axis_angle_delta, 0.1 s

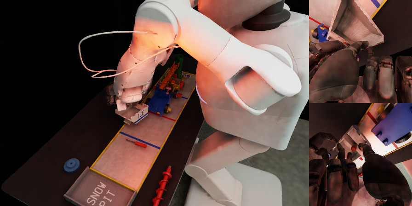R 425 64 132, 37 10 -92, -21 -96 -19, 33, tips -54 -72 198, -51 -113 198, -28 -77 96, -8 -81 90, 9 -89 81. L 483 98 104, 2 2 -100, 98 -19 2, 2, tips -46 88 188, -46 97 189, -29 79 95, -10 81 92, 9 87 82. Camera 94 682 765, 27 -68 -68, -93 -36 0

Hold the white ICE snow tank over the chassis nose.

right position: 0.1 0.0 -0.3; rotation: 0.30 0.94 0.17 0.6; gripper: 3.5; index: 0.0 0.1 0.0; middle: 0.0 0.0 0.0
left position: 0.0 0.0 0.0; gripper: 0.0; index: 0.0 0.0 0.0; ring: 0.0 0.0 0.0; little: 0.0 0.0 0.0
